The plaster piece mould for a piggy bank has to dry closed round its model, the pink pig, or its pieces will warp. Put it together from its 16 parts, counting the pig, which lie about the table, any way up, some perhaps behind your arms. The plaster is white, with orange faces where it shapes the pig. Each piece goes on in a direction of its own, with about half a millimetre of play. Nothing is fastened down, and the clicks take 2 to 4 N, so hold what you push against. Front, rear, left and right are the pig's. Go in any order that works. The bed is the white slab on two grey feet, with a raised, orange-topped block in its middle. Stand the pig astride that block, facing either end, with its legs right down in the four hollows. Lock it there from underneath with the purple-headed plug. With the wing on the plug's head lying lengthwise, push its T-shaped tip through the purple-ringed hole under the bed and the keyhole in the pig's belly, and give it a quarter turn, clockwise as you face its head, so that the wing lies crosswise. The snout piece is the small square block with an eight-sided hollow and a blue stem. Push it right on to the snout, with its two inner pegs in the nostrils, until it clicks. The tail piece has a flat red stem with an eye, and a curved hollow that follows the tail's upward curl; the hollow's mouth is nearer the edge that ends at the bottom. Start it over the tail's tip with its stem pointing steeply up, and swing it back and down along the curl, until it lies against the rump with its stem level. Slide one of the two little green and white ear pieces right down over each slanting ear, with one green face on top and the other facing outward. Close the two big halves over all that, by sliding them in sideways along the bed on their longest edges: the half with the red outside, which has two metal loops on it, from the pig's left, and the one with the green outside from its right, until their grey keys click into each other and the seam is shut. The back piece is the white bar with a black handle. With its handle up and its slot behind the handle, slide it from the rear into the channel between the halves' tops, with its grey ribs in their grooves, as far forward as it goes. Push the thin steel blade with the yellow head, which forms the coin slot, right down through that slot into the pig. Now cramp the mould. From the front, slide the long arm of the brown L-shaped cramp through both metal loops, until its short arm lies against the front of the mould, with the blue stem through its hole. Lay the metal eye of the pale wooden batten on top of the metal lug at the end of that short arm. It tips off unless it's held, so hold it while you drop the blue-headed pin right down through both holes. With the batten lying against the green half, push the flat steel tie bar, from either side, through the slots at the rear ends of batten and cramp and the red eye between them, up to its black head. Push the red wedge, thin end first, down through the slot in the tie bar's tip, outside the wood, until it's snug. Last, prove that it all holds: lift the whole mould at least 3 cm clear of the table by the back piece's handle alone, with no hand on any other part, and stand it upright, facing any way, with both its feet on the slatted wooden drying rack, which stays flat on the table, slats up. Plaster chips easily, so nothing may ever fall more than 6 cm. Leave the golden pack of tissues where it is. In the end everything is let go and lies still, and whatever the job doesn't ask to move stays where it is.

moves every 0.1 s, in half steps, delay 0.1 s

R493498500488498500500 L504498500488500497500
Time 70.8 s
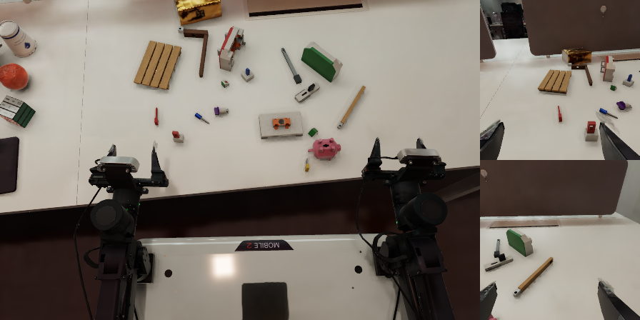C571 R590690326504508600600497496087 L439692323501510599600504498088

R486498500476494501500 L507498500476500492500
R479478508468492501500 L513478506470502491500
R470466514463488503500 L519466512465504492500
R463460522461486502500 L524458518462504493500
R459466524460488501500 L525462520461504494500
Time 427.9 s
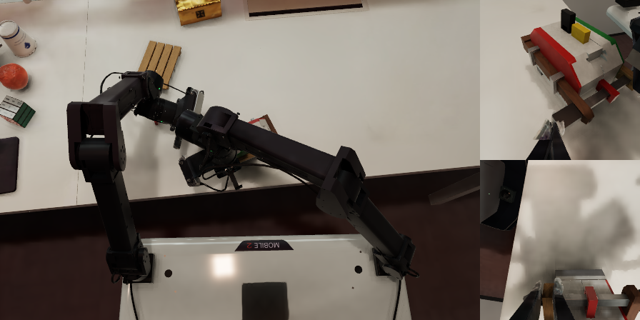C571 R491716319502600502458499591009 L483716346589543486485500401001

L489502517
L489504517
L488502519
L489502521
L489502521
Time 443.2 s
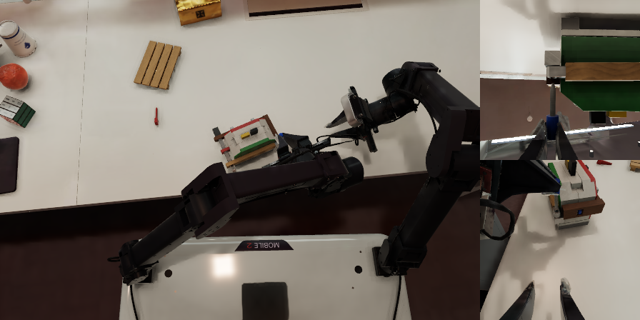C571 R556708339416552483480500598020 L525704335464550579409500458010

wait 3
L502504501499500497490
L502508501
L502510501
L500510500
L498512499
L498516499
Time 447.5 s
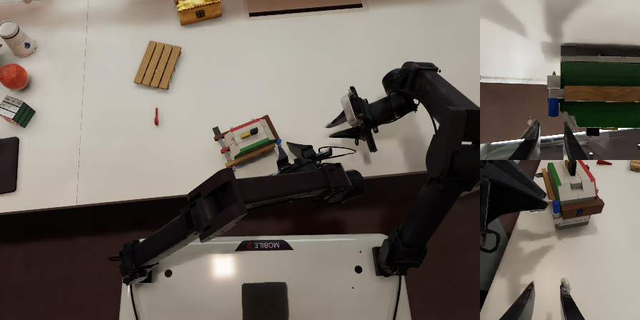C571 R556708339416552483480500598020 L527708330465551579409501458022

L507498488
L507496488
L504500493
L501504498
L500506500
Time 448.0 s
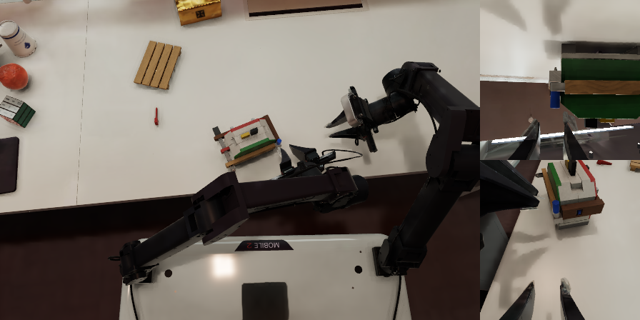C571 R556708339416552483480500598020 L528707328465550579409501458022

L500506500
L500506500
L500506500
L500504500
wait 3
L490494505503494492500
L479488511502490485500
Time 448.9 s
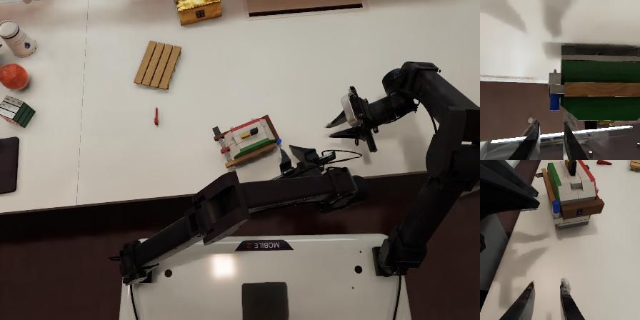C571 R556708339416552483480500598020 L528708328464550579409502458022

L465476518505482473500
L457468523506476464500
L453470522506474461500
L451472519507474459500
L454474514507474459500
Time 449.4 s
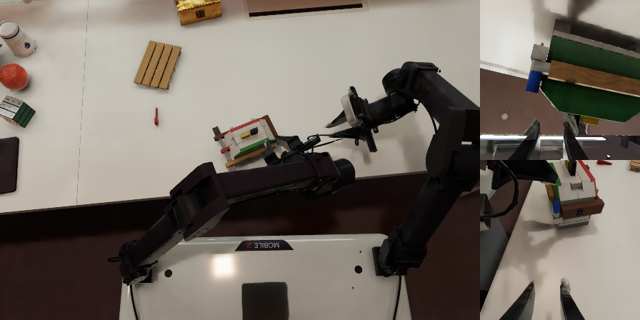C571 R556708339416552483480500598020 L515702333463556574423526442022

L454476514507474459500
L452478513507472459500
L451480510507472459500
L451480507509474459500
L451482507509474459500
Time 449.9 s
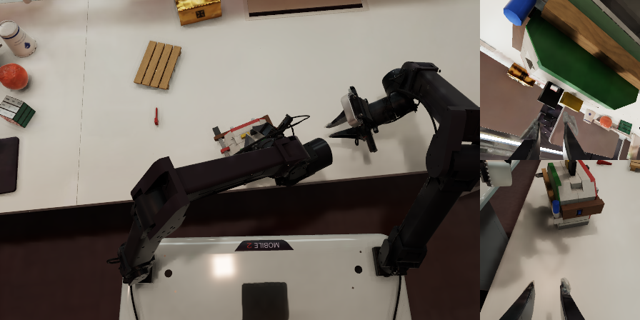C571 R556708339416552483480500598020 L504697335464561570445547431022

L454484506509474459500
L455486505509474459500
L454488502511474460500
L455488500511472460500
L454490497511472460500
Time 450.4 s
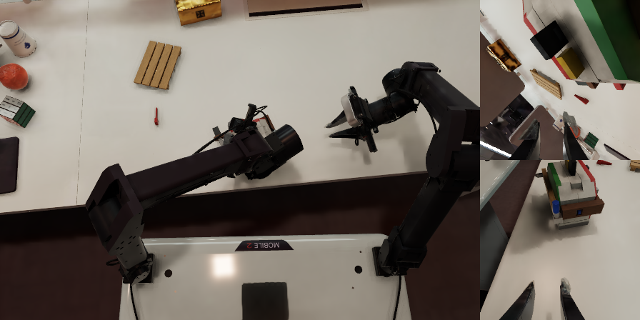C571 R556708339416552483480500598020 L491694336467566568476564427022

L454492497511474460500
L457492497511474460500
L460494496512474458500
L459496493514474459500
L459498493514474459500
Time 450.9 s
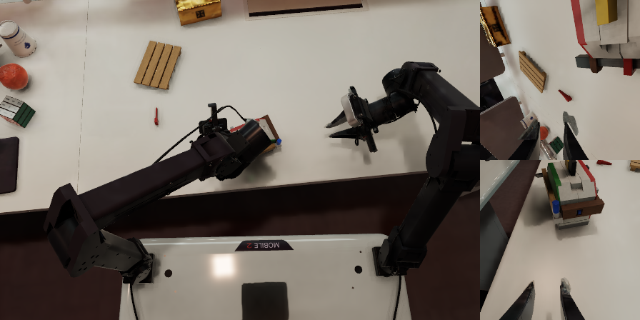C571 R556708339416552483480500598020 L478693334472569567510572431022

L462500493514474459500
L464502494514474459500
L467504493514476459500
L468504492515476457500
L469506493517476458500
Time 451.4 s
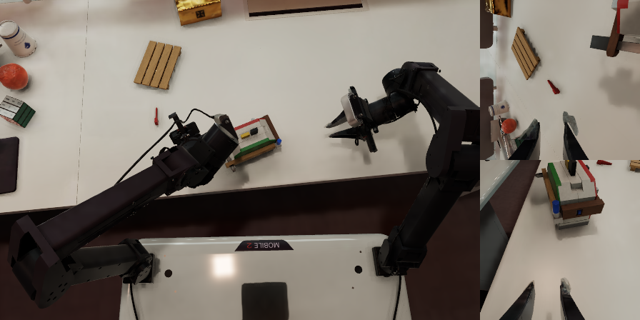C571 R556708339416552483480500598020 L466694330478569569547569445022

L471506494517476458500
L474508493517476458500
L475510494517476458500
L477512495517476458500
L479512496518478460500
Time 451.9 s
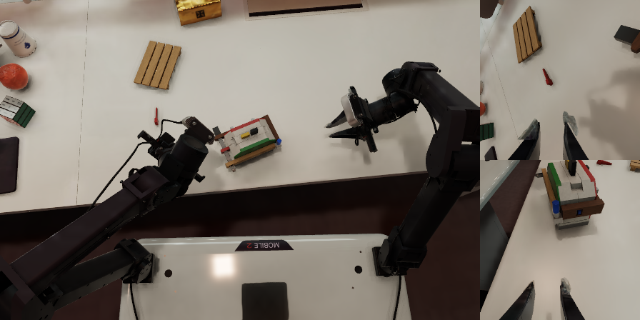C571 R556708339416552483480500598020 L458698327482567572572559463022

L480512497518478460500
L482512498518478460500
L485512502519478458500
L485514502521480459500
L485514505521480459500
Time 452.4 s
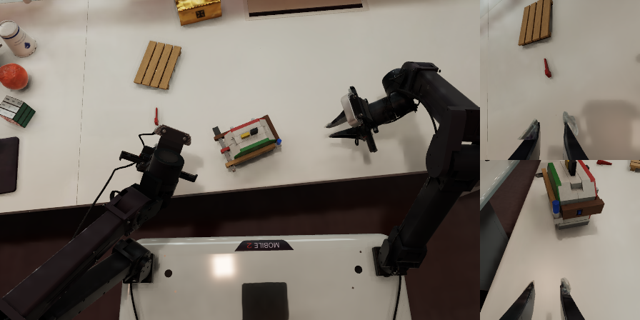C571 R556708339416552483480500598020 L451704325487562578592537486022

L487514506521480459500
L488514511524480458500
L489514514525482459500
L489516526525484459500
L488516535527484460500
